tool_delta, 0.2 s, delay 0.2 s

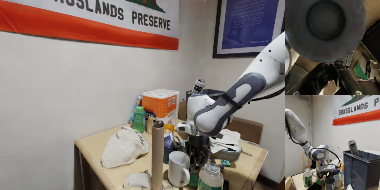R 259 466 586, 4 100 -2, 26 -4 -96, 36. Camera 511, 0 21 98, 100 -1 0

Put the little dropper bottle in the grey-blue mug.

R496494510505503499499
